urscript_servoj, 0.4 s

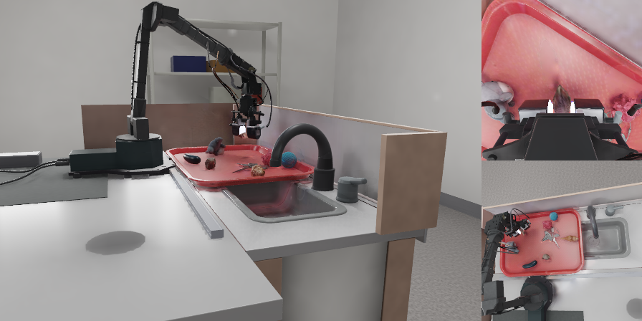R joints 11 8 22 1 62 -23, 290 56 78, 0 0 -100, 54 -84 0, 20. Camera -30 -948 221, 28 94 -20, 96 -29 1
servoj([0.1846, 0.1337, 0.3825, 0.0227, 1.0788, -0.4005])
rq_move(161)

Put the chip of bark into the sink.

servoj([0.0024, 0.0275, 0.5143, 0.0179, 1.0675, -0.6104])
rq_move(255)
